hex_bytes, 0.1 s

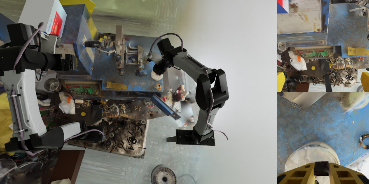R 120 814 423, -26 95 17, 59 1 81, 15. L -322 558 324, 5 88 47, 100 -2 -6, 94. Camera 1132, 1 95 32, 100 -1 0

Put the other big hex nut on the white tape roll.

800800800800800800AF8800800800800800800000
